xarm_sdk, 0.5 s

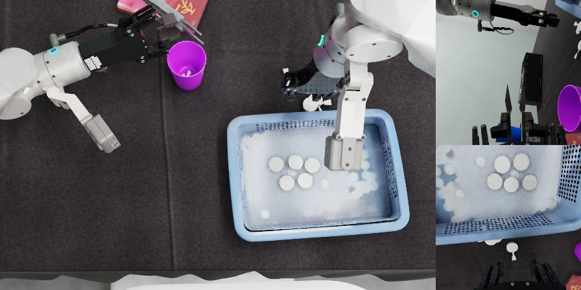R 409 -143 92, 3 10 -99, -4 99 10, 34. L 493 65 150, 36 -93 7, -12 -12 -98, 27. Camera 132 8 846, 25 -2 -97, 0 -100 2
right.set_servo_cartesian([408.7, -142.7, 92.4, 174.4, 1.7, -177.8])
right.set_gripper_position(401)
left.set_servo_cartesian([493.2, 65.2, 149.9, -86.0, -9.1, -159.8])
left.set_gripper_position(312)

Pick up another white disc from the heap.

right.set_servo_cartesian([439.2, -137.2, 68.3, 178.4, 0.5, -174.8])
right.set_gripper_position(393)
left.set_servo_cartesian([493.1, 65.0, 150.0, -86.0, -9.1, -159.7])
left.set_gripper_position(294)
